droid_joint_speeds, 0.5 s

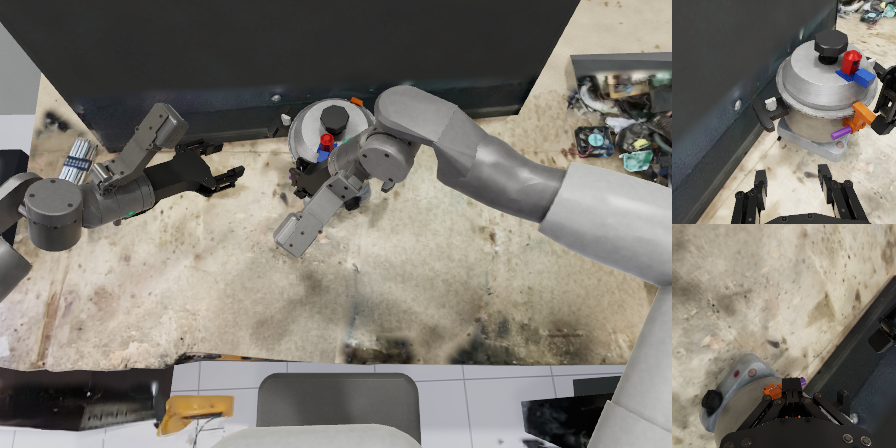R joints 106 26 -105 -89 20 -2 52, 450 57 161, 14 49 -86, 46 74 49, 0. L joints -119 73 128 -109 -86 18 -17, 496 172 183, 56 -66 -50, -76 -65 0, 50. Camera 146 0 849, 34 0 -94, 0 -100 0

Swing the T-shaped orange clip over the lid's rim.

[-0.03, 0.01, 0.02, 0.06, 0.06, -0.07, 0.03, 1.00, 0.00, 0.00, 0.00, 0.00, 0.00, 0.00, 0.00, 0.32]
